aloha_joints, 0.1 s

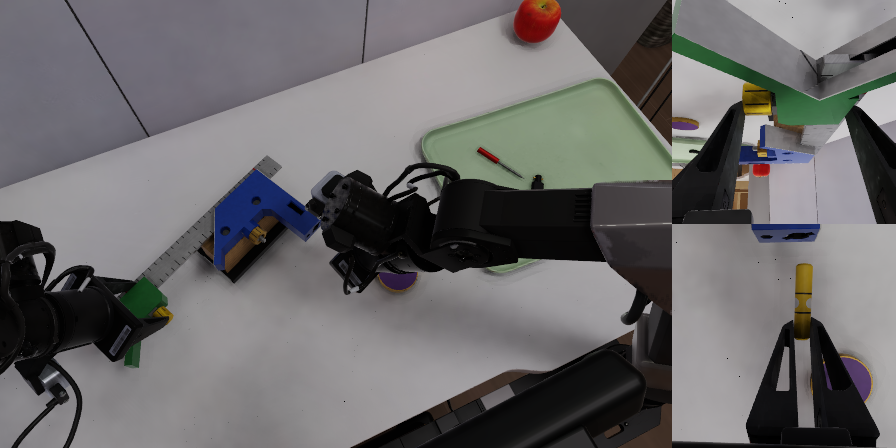R joints 50 114 -86 34 -13 22, 304 -22 81, 45 22 -87, 41 -91 -1, 9. L joints -3 104 -78 47 -25 -121, 335 246 92, 21 -44 -87, 90 44 0, 62. Camera 91 90 687, 38 -17 -91, -40 -92 0
[-0.046, 1.806, -1.358, 0.823, -0.438, -2.109, 0.66, 0.876, 1.984, -1.510, 0.596, -0.222, 0.390, 0.10]

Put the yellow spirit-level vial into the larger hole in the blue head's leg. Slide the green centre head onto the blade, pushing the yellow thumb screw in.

[-0.063, 1.815, -1.369, 0.817, -0.434, -2.125, 0.53, 0.876, 1.984, -1.510, 0.596, -0.222, 0.390, 0.00]
